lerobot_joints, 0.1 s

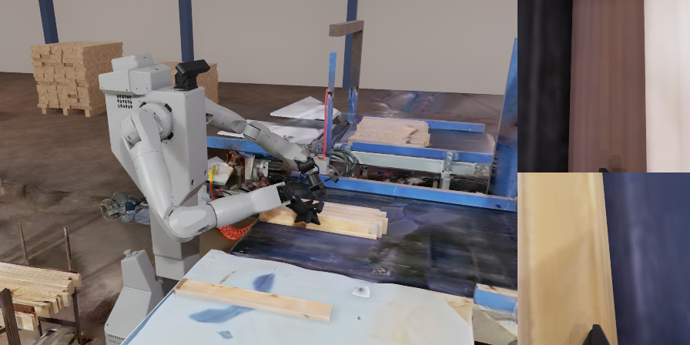R joints -38 -27 56 93 -107 -17 -49, 666 33 22, 59 39 -70, -7 -85 -52, 0. L joints 41 55 -57 -97 117 27 -27, 660 203 35, 55 -45 -70, 0 -84 54, 0. Torso joints -217. Head -10 43. Camera 1030 -1667 877, -32 88 -34, 94 35 0
{"right_j1.pos": -38.3, "right_j2.pos": -27.1, "right_j3.pos": 55.9, "right_j4.pos": 92.5, "right_j5.pos": -107.1, "right_j6.pos": -16.8, "right_j7.pos": -49.4, "right_grip.pos": 0, "left_j1.pos": 40.6, "left_j2.pos": 55.4, "left_j3.pos": -57.2, "left_j4.pos": -96.5, "left_j5.pos": 116.9, "left_j6.pos": 27.1, "left_j7.pos": -27.3, "left_grip.pos": 0, "t1.pos": -216.7, "pan.pos": -10.2, "tilt.pos": 43.5}

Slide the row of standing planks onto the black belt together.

{"right_j1.pos": -38.5, "right_j2.pos": -24.5, "right_j3.pos": 56.4, "right_j4.pos": 92.3, "right_j5.pos": -107.6, "right_j6.pos": -17.1, "right_j7.pos": -47.5, "right_grip.pos": 0, "left_j1.pos": 40.5, "left_j2.pos": 56.0, "left_j3.pos": -56.9, "left_j4.pos": -96.3, "left_j5.pos": 117.5, "left_j6.pos": 28.2, "left_j7.pos": -25.4, "left_grip.pos": 0, "t1.pos": -216.7, "pan.pos": -10.2, "tilt.pos": 43.4}
